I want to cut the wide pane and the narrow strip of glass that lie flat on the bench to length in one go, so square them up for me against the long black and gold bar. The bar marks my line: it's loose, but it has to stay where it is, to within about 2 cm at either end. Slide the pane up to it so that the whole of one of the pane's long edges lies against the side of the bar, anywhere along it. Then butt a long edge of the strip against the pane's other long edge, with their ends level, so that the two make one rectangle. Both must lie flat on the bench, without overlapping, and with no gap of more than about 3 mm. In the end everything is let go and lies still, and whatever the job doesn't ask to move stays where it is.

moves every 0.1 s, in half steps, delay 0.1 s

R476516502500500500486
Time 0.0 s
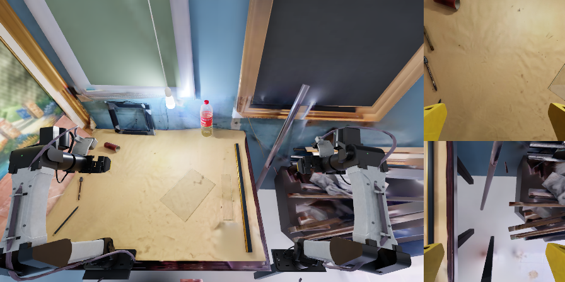C548 R604649347500589545600500500094 L382645348500587550600501498094

R452532502500500500486
R433540500500502500493
R434534496503506500500
R435530497504510501500
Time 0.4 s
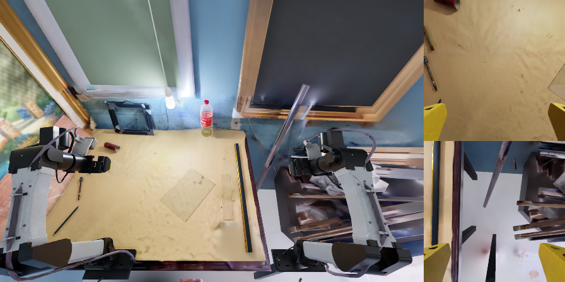C548 R595656348498590543600500504081 L382645348500587550600501498094

R458520497504512501500
R457522498504514501500
R450524501506512499500
R437530498506510499500
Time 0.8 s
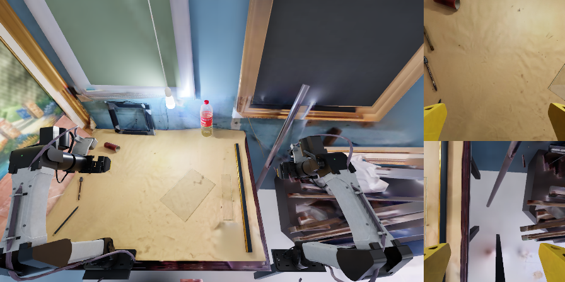C548 R585662349498591542600500504081 L382645348500587550600501498094

R458520499506512499500
R460520501506512499500
R452524505506512499500
R438534504504510501500
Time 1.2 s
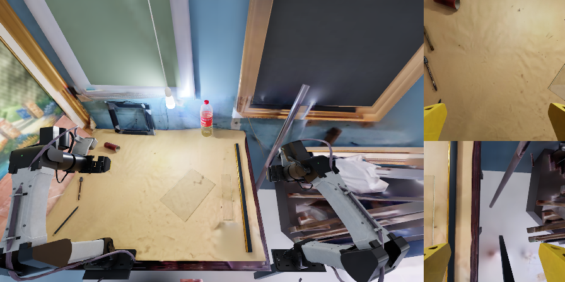C548 R576667348499590543600500504081 L382645348500587550600501498094

R454530506503510500500
R456534505501512498500
R448534507503510500500
R435540507503510500500
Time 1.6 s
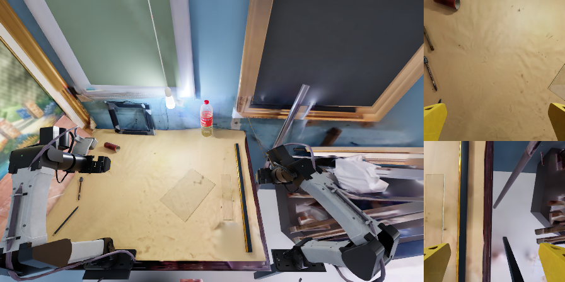C548 R566672349499590543600500503081 L382645348500587550600501498094

R454532506501510498500
R455532507501510498500
R449534509503510500500
R435544507503508500500
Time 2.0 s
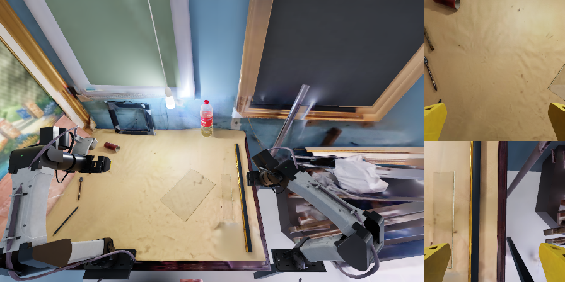C548 R554679349499590543600500503081 L382645348500587550600501498094

R455536504501508498500
R456536505503508500500
R449536509506508499500
R436546506504506498500
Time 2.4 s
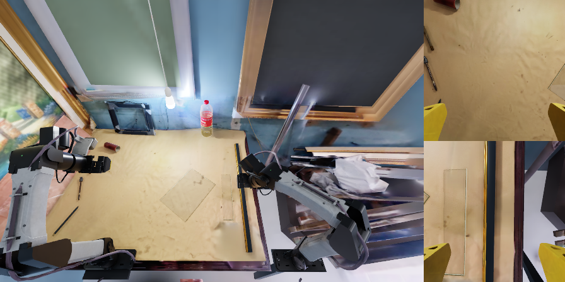C548 R544685350499590543600501502081 L382645348500587550600501498094

R455538504501506498500
R454534509503508500500
R447534511504508501500
R437542511504506501500
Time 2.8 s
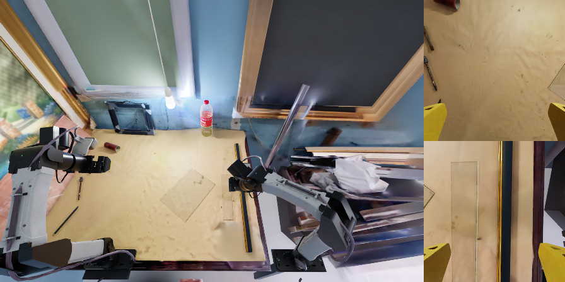C548 R536694349500591541600499502081 L382645348500587550600501498094

R445526514508506503500
R454514519509506504500
R457506521511506505500
R460508521509506504500
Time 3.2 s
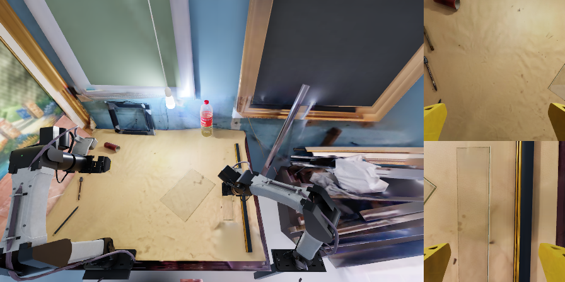C548 R529703349502592540600498502081 L382645348500587550600501498094

R463508517509504504500
R468504516509504504500
R471498516509504504500
R474496516508504503500
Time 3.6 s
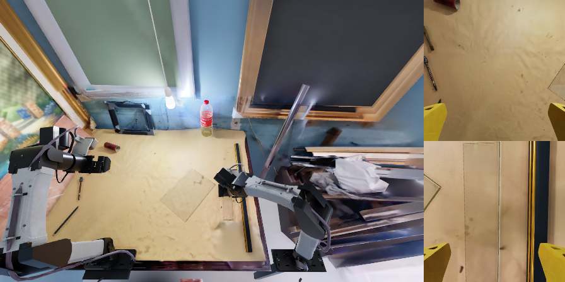C548 R525707349502592540600498501081 L382645348500587550600501498094

R473496517509504504500
R471494519508502506500
R473494517509502504500
R477492515508502503500
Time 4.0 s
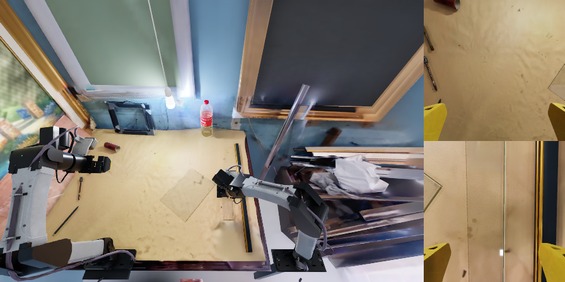C548 R524709349502592540600498500081 L382645348500587550600501498094

R478488516509502504500
R481484516509504504500
R483482517509504504500
R484482515508502503500
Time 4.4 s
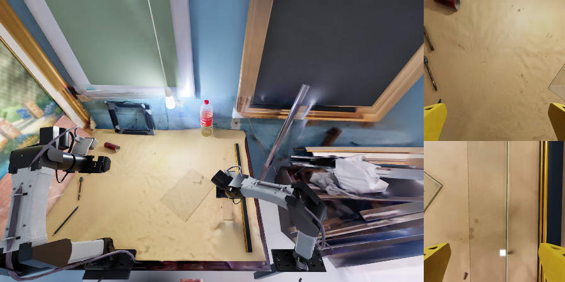C548 R523710349502592540600498500081 L382645348500587550600501498094

R484482515508502503500
R484484515508502503500
R485484514508502503500
R485484514508502503500
R485484514508502503500
R485484514508502503500
R485484514508502503500
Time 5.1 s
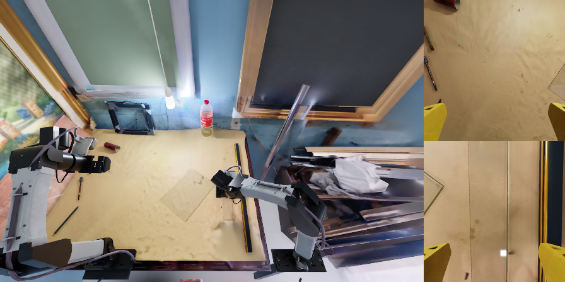C548 R522710350502591541600498500081 L382645348500587550600501498094

R488486513506502502500
R493492510
R496496505
hold
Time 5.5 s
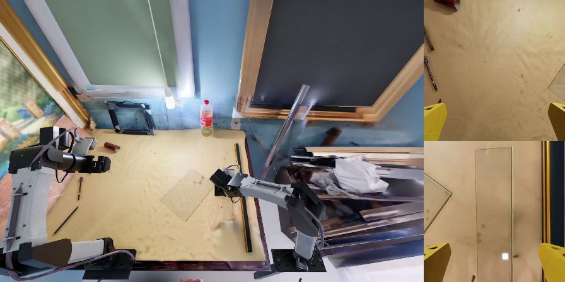C548 R521708351501590543600499499081 L382645348500587550600501498094

hold
R499516502496500502500
R497534500492500501500
R498546499487500501500
R502548494484498501500
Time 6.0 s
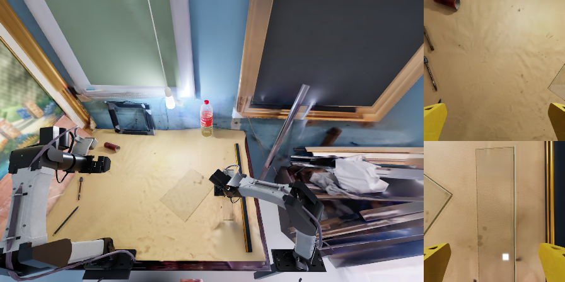C548 R520710352501590543600499499081 L382645348500587550600501498094

R502540494486498502500
R505526496489498502500
R506526495489498502500
R506528495489498502500
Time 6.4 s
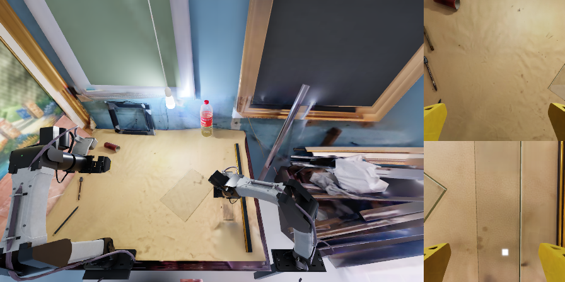C548 R519715351501592539600499499081 L382645348500587550600501498094

R508530496489498502500
R509532494487498501500
R510532493487498501500
R510530493488498499500
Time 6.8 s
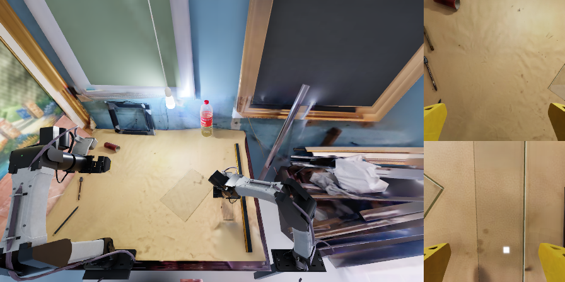C548 R519718352500593537600500499081 L382645348500587550600501498094

R510522493490498500500
R510518493491498499500
R509514494493498500500
R509514494493498500500
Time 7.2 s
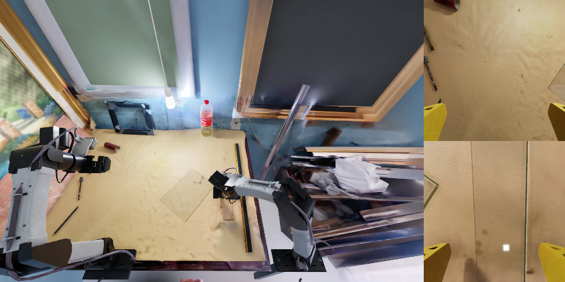C548 R519719351500594535600500499081 L382645348500587550600501498094

R509512494493498500500
R509512494493498500500
R509512494493498500500
R509512494493498500500
R509512494493498500500
R509512494494498498500
R508510493
R506508495
